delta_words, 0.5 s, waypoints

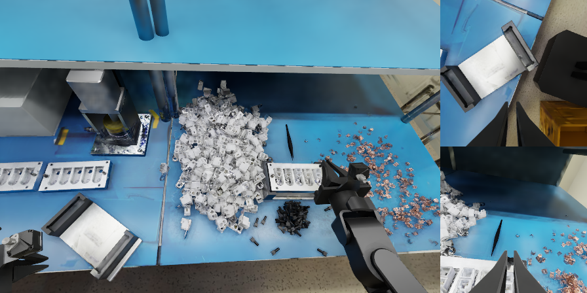R 303 441 219, 0 24 97, 99 -15 4, 7. L -273 420 1, 31 94 14, 41 0 -91, 9. Camera 553, 7 86 51, 100 -8 0

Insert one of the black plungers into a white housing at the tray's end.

R right 2 down 10 near 4 tipnear 1 close 5 L right 0 tipaway 0 close 1
